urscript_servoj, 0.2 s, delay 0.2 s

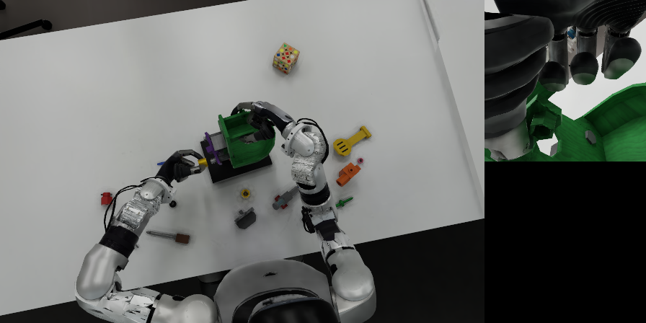R joints -44 -8 5 -8 -43 43 64, 368 3 217, -9 84 -54, -99 -12 -1, 49, tips -11 -70 135, -12 -133 134, 2 -77 89, 16 -82 84, 33 -86 75. L joints -55 75 -75 -6 -85 20 0, 329 104 121, 0 -98 -22, 82 13 -56, 21, tips -4 79 133, -6 113 132, 3 80 84, 18 83 80, 32 84 73. Camera 136 38 864, 24 -4 -97, -17 -99 0
servoj([-0.7694, -0.1437, 0.0957, -0.1388, -0.7591, 0.7561, 1.1159]) # right
rq_move(113) # right
set_thumb([-0.011, -0.070, 0.135]) # right
set_index([-0.012, -0.133, 0.134]) # right
set_middle([0.002, -0.077, 0.089]) # right
set_ring([0.016, -0.082, 0.084]) # right
set_little([0.033, -0.086, 0.075]) # right
servoj([-0.9635, 1.3026, -1.3029, -0.1099, -1.4750, 0.3435, 0.0068]) # left
rq_move(194) # left
set_thumb([-0.004, 0.079, 0.133]) # left
set_index([-0.006, 0.113, 0.132]) # left
set_middle([0.003, 0.080, 0.084]) # left
set_ring([0.018, 0.083, 0.080]) # left
set_little([0.032, 0.084, 0.073]) # left

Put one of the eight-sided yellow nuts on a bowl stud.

rq_move(154) # right
servoj([-0.9588, 1.2976, -1.2942, -0.1175, -1.4926, 0.3437, 0.0090]) # left
rq_move(240) # left
set_thumb([-0.004, 0.078, 0.133]) # left
